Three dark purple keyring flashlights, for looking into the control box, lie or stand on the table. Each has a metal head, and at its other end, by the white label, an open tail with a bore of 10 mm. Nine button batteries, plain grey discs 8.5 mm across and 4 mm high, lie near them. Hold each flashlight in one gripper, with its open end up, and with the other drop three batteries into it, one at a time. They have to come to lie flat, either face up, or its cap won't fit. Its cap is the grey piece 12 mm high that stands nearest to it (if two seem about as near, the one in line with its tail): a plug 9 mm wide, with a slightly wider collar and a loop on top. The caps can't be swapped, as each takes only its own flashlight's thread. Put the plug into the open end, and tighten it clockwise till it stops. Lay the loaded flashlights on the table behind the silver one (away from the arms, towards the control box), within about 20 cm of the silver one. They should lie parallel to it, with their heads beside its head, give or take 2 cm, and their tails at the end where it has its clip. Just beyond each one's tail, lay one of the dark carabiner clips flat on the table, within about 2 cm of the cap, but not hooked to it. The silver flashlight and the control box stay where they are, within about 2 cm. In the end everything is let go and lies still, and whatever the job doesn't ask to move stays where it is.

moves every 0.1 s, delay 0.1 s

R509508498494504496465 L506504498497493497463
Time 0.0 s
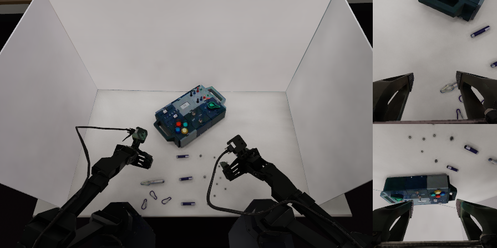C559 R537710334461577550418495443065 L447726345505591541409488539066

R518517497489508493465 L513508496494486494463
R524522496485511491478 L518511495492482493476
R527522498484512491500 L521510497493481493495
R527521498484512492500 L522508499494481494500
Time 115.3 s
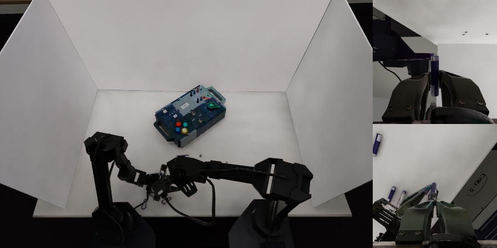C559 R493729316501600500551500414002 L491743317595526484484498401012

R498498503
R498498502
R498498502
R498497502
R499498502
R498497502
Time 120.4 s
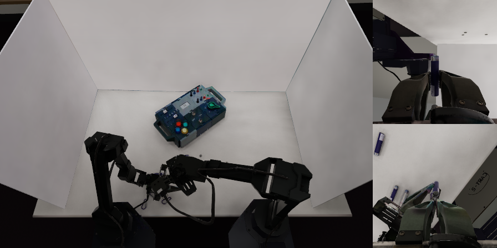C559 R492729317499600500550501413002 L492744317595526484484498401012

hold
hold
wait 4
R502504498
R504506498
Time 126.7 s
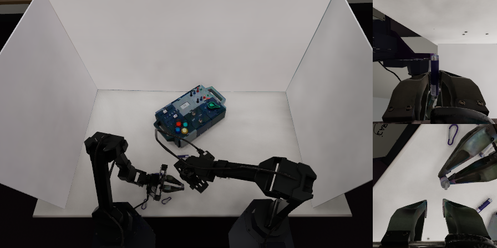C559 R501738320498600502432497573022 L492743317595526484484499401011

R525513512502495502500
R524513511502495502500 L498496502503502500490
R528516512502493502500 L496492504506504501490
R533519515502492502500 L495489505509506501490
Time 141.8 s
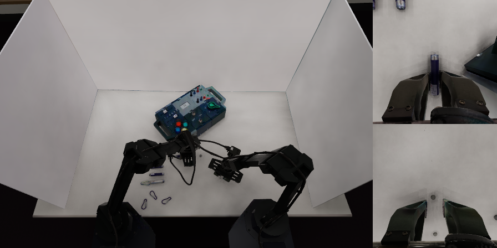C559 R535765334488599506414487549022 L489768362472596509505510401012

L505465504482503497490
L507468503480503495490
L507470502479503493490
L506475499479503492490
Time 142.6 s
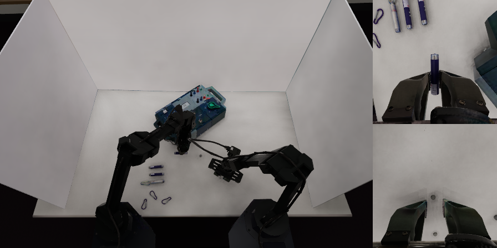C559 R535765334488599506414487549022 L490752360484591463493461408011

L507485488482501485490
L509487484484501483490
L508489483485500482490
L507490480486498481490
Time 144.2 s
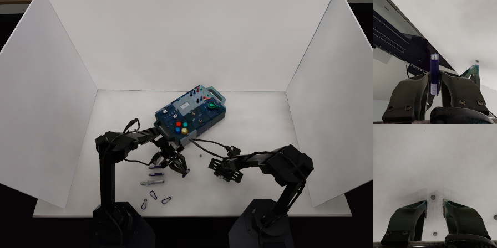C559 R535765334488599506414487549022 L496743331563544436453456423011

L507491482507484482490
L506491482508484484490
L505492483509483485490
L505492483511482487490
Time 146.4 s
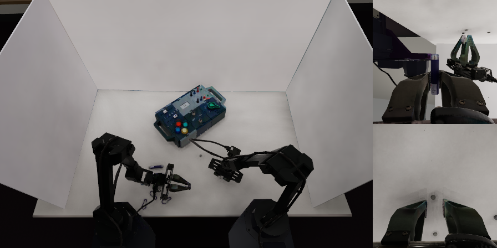C559 R535765334488599506414487549022 L499743317595526485484498401012

hold
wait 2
R500504499
R500507499500501500500
R500509499
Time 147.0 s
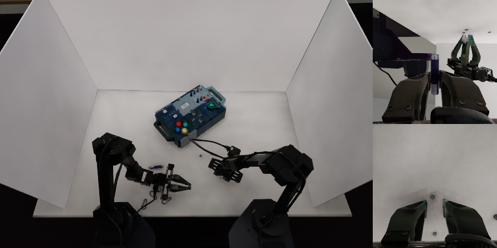C559 R535765335488599507414486549022 L499743317595526484484499401012

R501510497
R502510497
R502511496
R502508497
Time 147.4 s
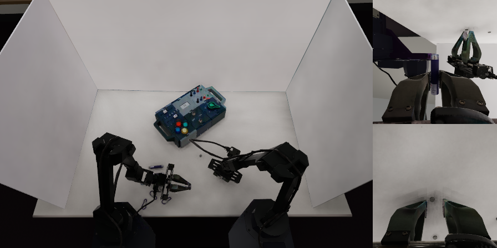C559 R535767335488599507414486549022 L499743317595526484484499401012

R502505496
R502503496
R502503496
R502503496
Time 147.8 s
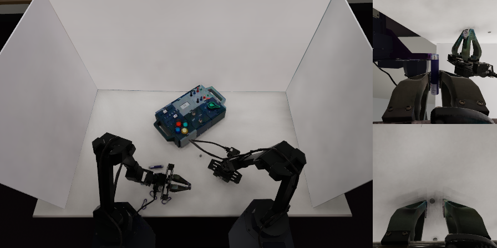C559 R535768335488599507414486550022 L499743317595526484484499401012

R502503496
R502502496
R501501498
R501501498
R501501498
hold
R501501498
hold
R501501499500501499485
R501501498500500499485
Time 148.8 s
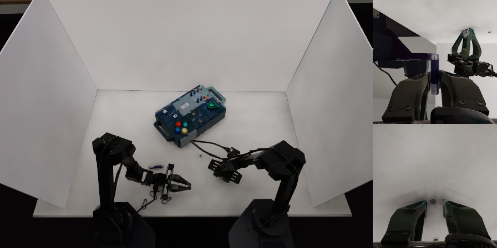C559 R535769335488599507414486549018 L499743317595526484484499401012

R499500500500500500492
hold
hold
hold
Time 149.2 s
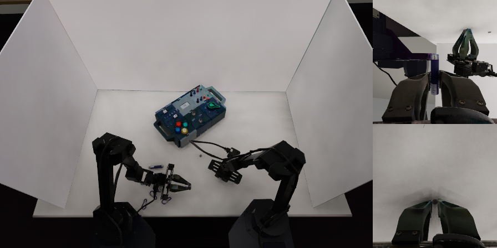C559 R535769335488599507414486550007 L499743317595526484484499401012

R488482494500497500500
R477463489500494500500
R462452485501490500500
R453451486502488501500
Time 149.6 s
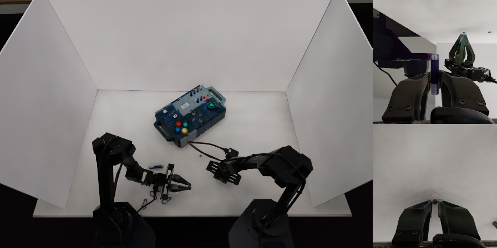C559 R532763330489599504412489547007 L499743317595526484484499401012

R449451486502487501500
R448451487502487502500
R448450486502488502500
R448449486502489503500
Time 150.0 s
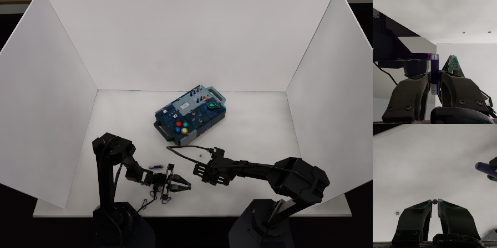C559 R517748323490599503406490533007 L499743317595526484484499401012

R448452485502488503500
R448455485502488503500
R463472492502492502500
R480488498501497502500
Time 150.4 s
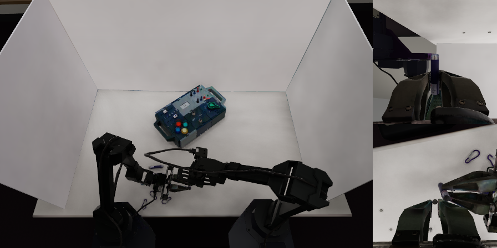C559 R502735316489599501402489519007 L499743317595526484484499401012

R490499503
R492501505
R493501504
R495499504
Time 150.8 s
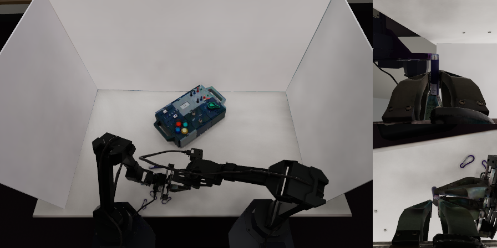C559 R500735316489599501402489516007 L499743317595526484484499401012

R496498503
R497498503
R497497502
R496497502
R497497503
R497497502
R497497502
R497497502
R497498502
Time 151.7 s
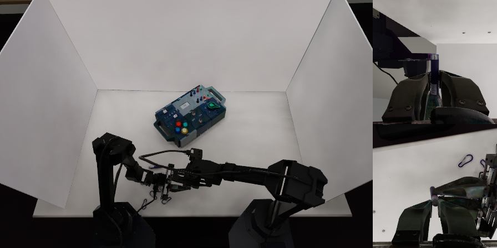C559 R499735316488599502402488517007 L499743317595526484484499401012

R498498501
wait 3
R501500501
R502501502
R502501502
R501501502
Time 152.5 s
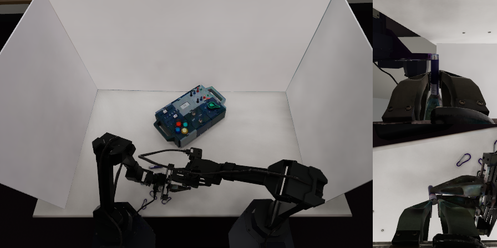C559 R498735317487599502402487518007 L499743317595526484484499401012

hold
R502501500
hold
R501500501500499500515
R501501500500499500515
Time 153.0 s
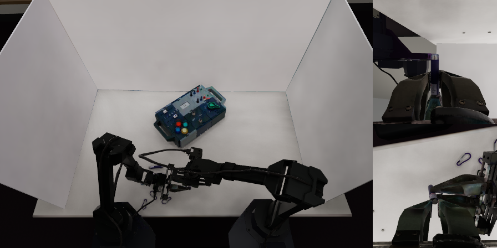C559 R498735317487599502402487518009 L499743317595526484484499401012

R501501500500500500509
hold
hold
hold
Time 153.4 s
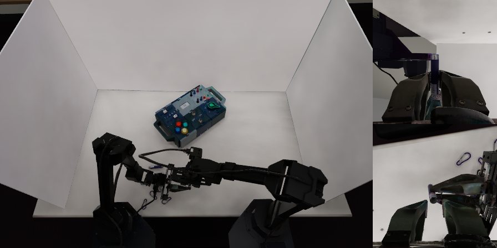C559 R498735317487599502402486517021 L499743317595526484484499401012

R513491503
R525483506500501500500
R534493511
R535509511500502500500
R534520510500503499500
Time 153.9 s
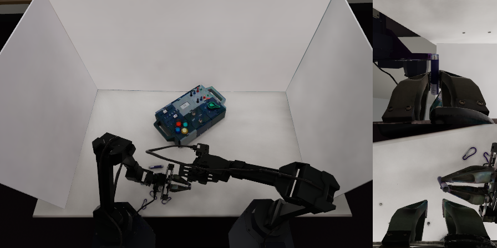C559 R506732320486599502403486518021 L499743317595526484484499401012

R533523510
R533523510
R533523509500502500500
R534523510
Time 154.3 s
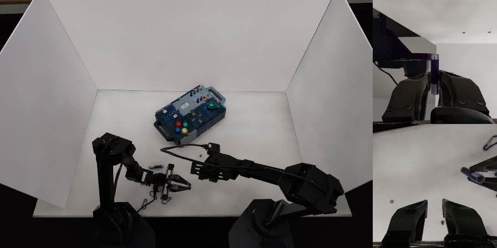C559 R517740324487599503403487520021 L499743317595526484484499401012

R534524509500503500500
R533524509500503500500
R534525508
R534526508499502499500
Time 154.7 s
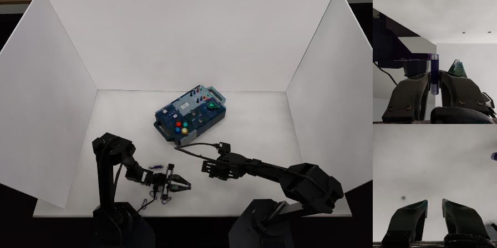C559 R528747328486599504403486521021 L499743317595526484484499401012

R534526507498503499500
R530524506499503499500
R525522504499503499500
R520520502
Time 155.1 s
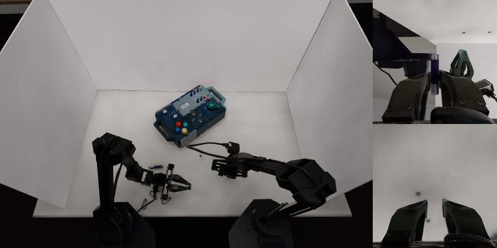C559 R539755332487599504404486523021 L499743317595526484484499401012

R517516501
R514514500
R511511499
R508509497
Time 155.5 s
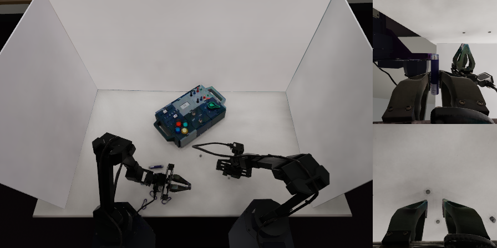C559 R544759334487599504404486524021 L499743317595526484484499401012

R504508497
R503509496
R502511496
R502511496
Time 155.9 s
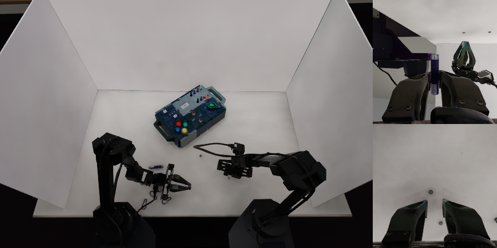C559 R545762335487599504404486525021 L499743317595526484484499401012

R502510495
R502507495
R502505495
R502503495
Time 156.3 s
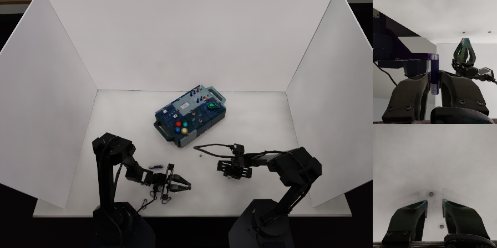C559 R545764335487599504404486525021 L499743317595526484484499401012

R502503495
R502502495
R502502495
R502502497
R501502497
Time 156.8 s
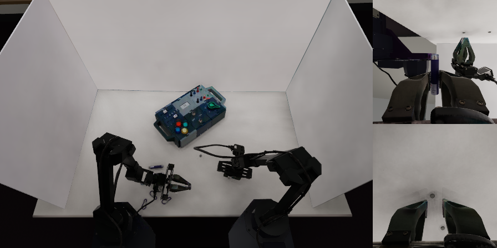C559 R545764334487599504404487525021 L499743317595526484484499401012

hold
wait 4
R500503501
R500507499
R500508500500501500500
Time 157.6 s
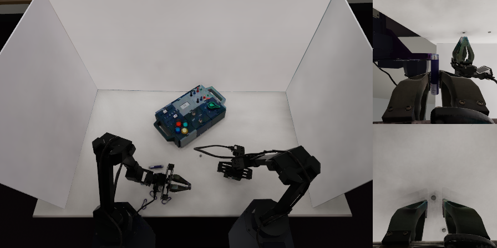C559 R545765334487599503404487525021 L499743317595526484484499401012

R501508499
R500508500
R500508500
R499505500
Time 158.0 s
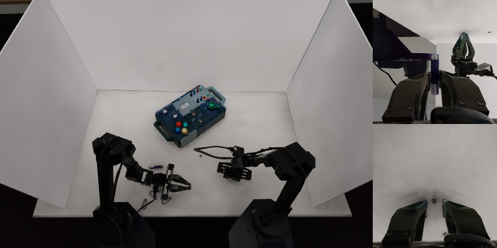C559 R545768334487599503404487526021 L499743317595526484484499401012

R500503500
hold
hold
hold
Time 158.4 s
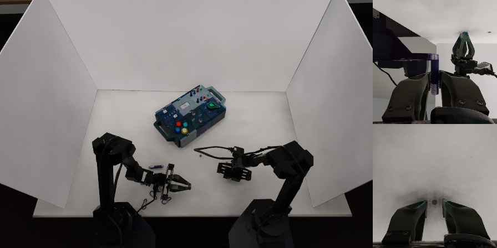C559 R545769334487599503404487526021 L499743317595526484484499401012

R500500500
hold
R500501500500499500486
R500500500500499500486
R500500500500500500493
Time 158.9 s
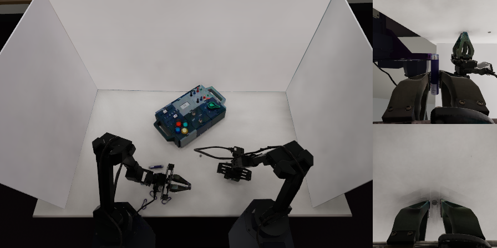C559 R545769334487599503404487526010 L499743317595526484484499401012

hold
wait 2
R488484495
R476468491500498500500
R461459488501495501500
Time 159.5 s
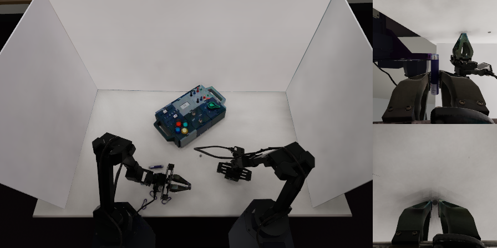C559 R544766333488599503405487528007 L499743317595526484484499401012

R453459488501494501500
R448459489502495501500
R448459489502495501500
R447459488502495501500
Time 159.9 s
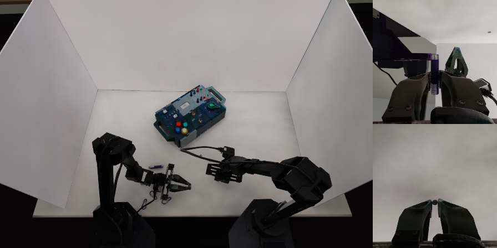C559 R530754326488599501404488525007 L499743317595526484484499401012

R447459488502495501500
R446458487502495501500
R445457488502496502500
R453464490502496502500
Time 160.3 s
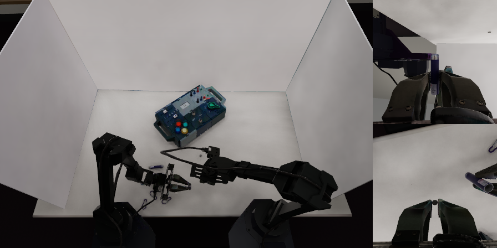C559 R514742321489599502403489521007 L499743317595526484484499401012

R464473493501497502500
R473481495501498502500
R478485496
R480487496
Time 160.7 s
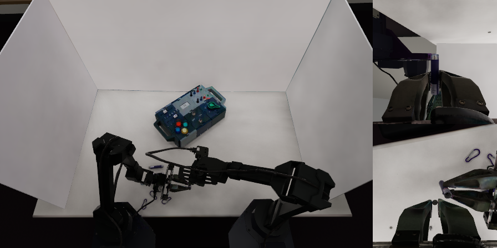C559 R504734318488599502403488519007 L499743317595526484484499401012

R482488497501498501500
R487493499
R490499500
R492502501
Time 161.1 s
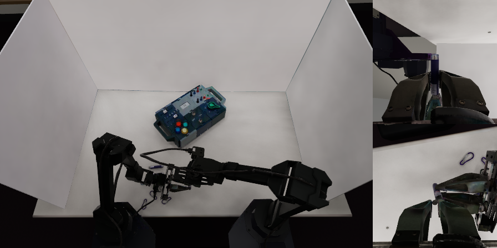C559 R501733317489599502402489518007 L499743317595526484484499401012

R492502501
R494502500
R495501499
R496499499
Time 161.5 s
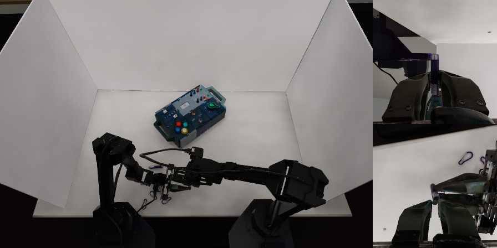C559 R499735317488599502402487518007 L499743317595526484484499401012

R497498498
R497497499
R497497498
R497497498
R497498498
R498497500
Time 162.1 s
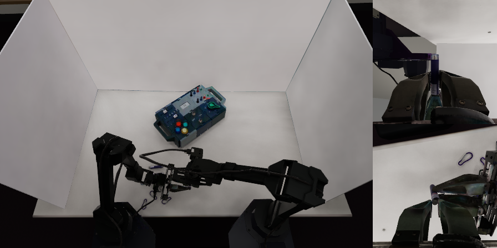C559 R499735317488599502402487518007 L499743317595526484484499401012

R498498500
R498498501
R498498500
R498498501
R498498500
R498498502
R499498500
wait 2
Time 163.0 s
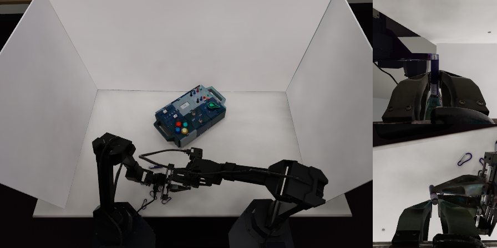C559 R499735317487599502402487517007 L499743317595526484484499401012

hold
hold
R500501501500500500514
R500501500500500500514
R500500500500500500510
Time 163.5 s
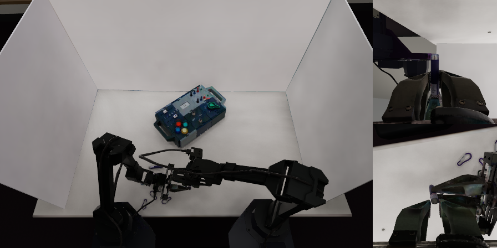C559 R499735317487599502402487517015 L499743317595526484484499401012

hold
hold
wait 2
R511496509
R523492518500498500500
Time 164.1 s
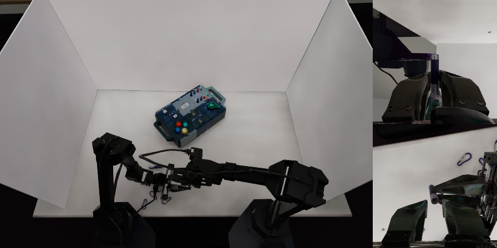C559 R499734317487599502402487517021 L499743317595526484484499401012

R523493517
R529504518499500499500
R532513518499499499500
R536516520499499499500
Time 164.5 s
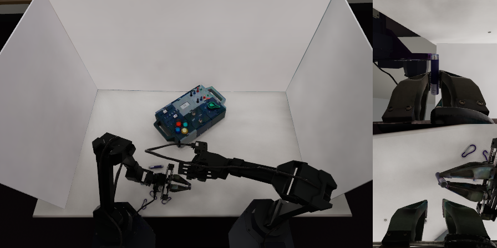C559 R505732323486599503402486513021 L499743317595526484484499401012

R536517522499499499500
R537518521
R535518519498499499500
R536518520
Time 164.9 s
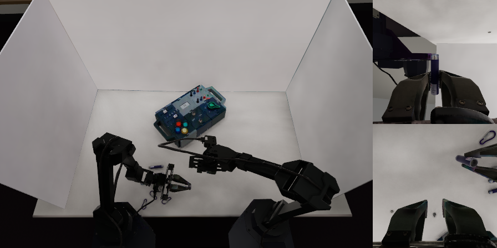C559 R515736332485599503402485510021 L499743317595526484484499401012

R537520519498499498500
R536520519
R536520518498499499500
R536520517498498499500
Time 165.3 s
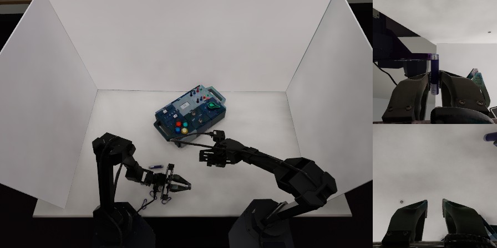C559 R526741340486599503401485507021 L499743317595526484484499401012

R535520517498499499500
R535522516497499498500
R534525516497499499500
R532523517498499499500
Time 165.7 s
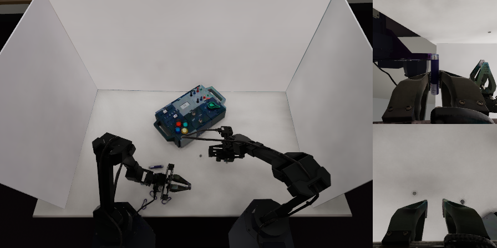C559 R536747347487599501401487503021 L499743317595526484484499401012

R523525514
R515527508499500500500
R510525505
R508522502499499500500
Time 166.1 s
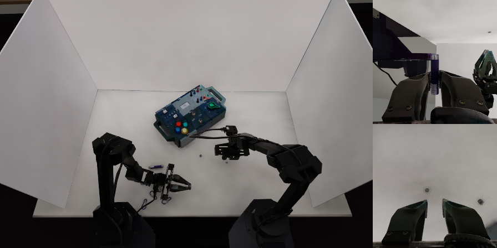C559 R543755352487599501401487501021 L499743317595526484484499401012

R508519501
R507515500
R506510500
R505508500
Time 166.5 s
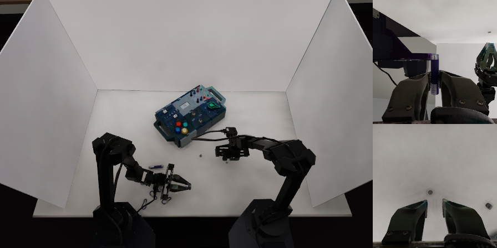C559 R544760353487599501401487499021 L499743317595526484484499401012

R504510498
R503511498
R504511498
R504511497
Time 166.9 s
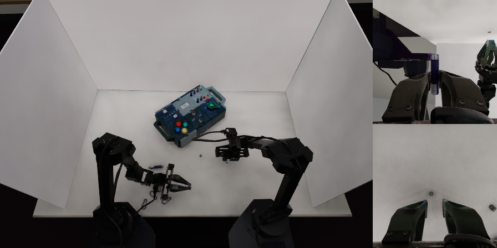C559 R544762354487599501401487499021 L499743317595526484484499401012

R503507497
R504504497
R504503497
R504504496
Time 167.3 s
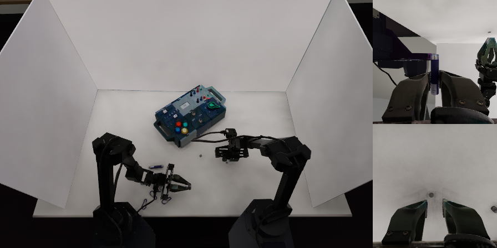C559 R544764354487599501401487499021 L499743317595526484484499401012

R504504496
R504503496
R503502496
R502502497
R502502496
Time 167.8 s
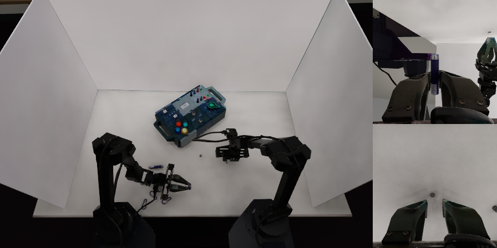C559 R545764354487599501401487500021 L499743317595526484484499401012

R501502497
R501501498
hold
hold
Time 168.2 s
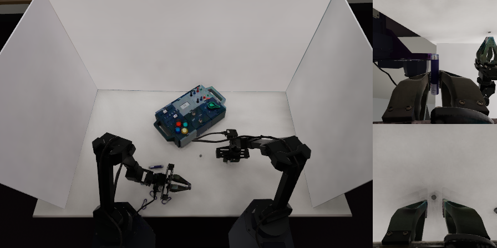C559 R545765353487599500401487500021 L499743317595526484484499401012

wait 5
R500503501
R500506501
R499508500
R500508500
R500509500
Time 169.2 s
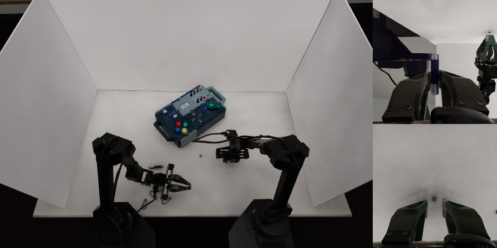C559 R545766353487599500401487500021 L499743317595526484484499401012

R500510499
R501507499
R500503500
hold
